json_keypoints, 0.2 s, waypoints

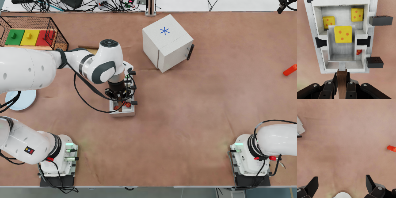R 474 -533 502, -4 0 -100, 7 -100 0, 89. L 230 180 151, -31 0 -95, 5 -100 -2, 19. Camera -90 27 1044, 34 0 -94, 0 -100 0
{"right": {"points": [479.1, -532.3, 621.9, 470.2, -478.1, 502.1, 478.2, -587.0, 502.0]}, "left": {"points": [267.2, 179.9, 264.4, 230.5, 160.8, 150.2, 228.7, 199.4, 150.8]}}

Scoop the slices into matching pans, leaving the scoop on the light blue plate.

{"right": {"points": [479.1, -532.3, 622.0, 470.1, -478.1, 502.1, 478.2, -587.0, 502.0]}, "left": {"points": [276.4, 186.7, 256.4, 225.2, 173.4, 148.2, 223.6, 193.3, 148.4]}}
